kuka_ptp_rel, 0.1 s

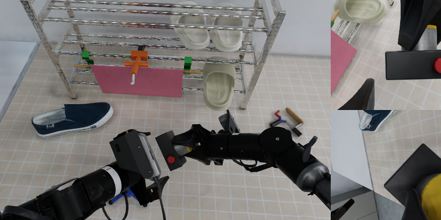R joints 22 91 -60 70 46 -6, 304 -8 203, 21 83 -52, -12 -51 -85, 46. L joints -53 64 -48 28 26 1, 249 57 241, 65 -50 -57, -76 -45 -46, 99. Camera 10 11 764, 58 5 -81, 8 -100 0

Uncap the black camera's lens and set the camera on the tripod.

R: PTP_REL {A1 -0.04, A2 0.02, A3 -0.04, A4 -0.04, A5 0.04, A6 0.24}
R: GRIP(0.0)
L: PTP_REL {A1 0.09, A2 -0.01, A3 0.04, A4 -0.10, A5 -0.09, A6 0.14}
L: GRIP(99.6)
